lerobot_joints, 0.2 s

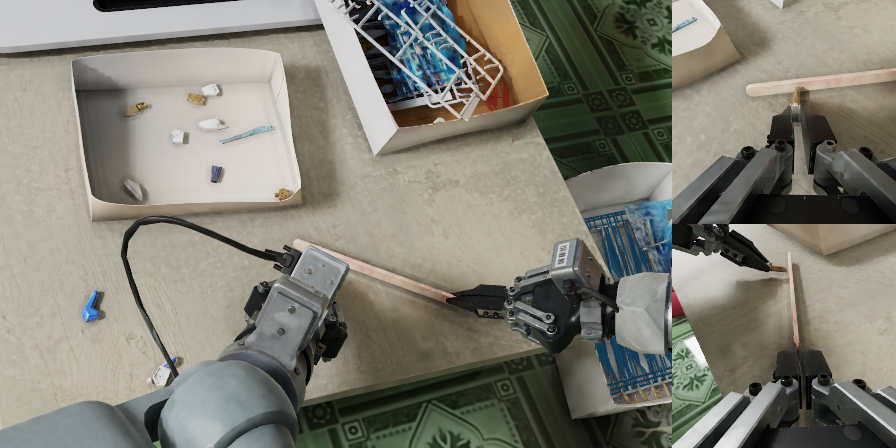R joints -41 24 -31 90 44 11 -34, 416 -173 14, 35 79 -51, 91 -41 -1, 3. L joints 40 -52 42 -110 -53 19 -38, 440 -36 17, 70 -44 -56, -53 -85 0, 8. Camera 3 199 855, 50 -26 -83, -13 -97 22
{"right_j1.pos": -41.0, "right_j2.pos": 23.7, "right_j3.pos": -30.5, "right_j4.pos": 90.2, "right_j5.pos": 44.2, "right_j6.pos": 10.6, "right_j7.pos": -33.9, "right_grip.pos": 3, "left_j1.pos": 40.4, "left_j2.pos": -51.9, "left_j3.pos": 41.9, "left_j4.pos": -109.8, "left_j5.pos": -52.5, "left_j6.pos": 19.2, "left_j7.pos": -37.5, "left_grip.pos": 7}

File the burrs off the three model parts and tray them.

{"right_j1.pos": -41.0, "right_j2.pos": 23.6, "right_j3.pos": -30.5, "right_j4.pos": 90.3, "right_j5.pos": 44.2, "right_j6.pos": 10.5, "right_j7.pos": -33.8, "right_grip.pos": 0, "left_j1.pos": 39.8, "left_j2.pos": -52.7, "left_j3.pos": 41.8, "left_j4.pos": -109.1, "left_j5.pos": -52.5, "left_j6.pos": 19.3, "left_j7.pos": -37.5, "left_grip.pos": 0}
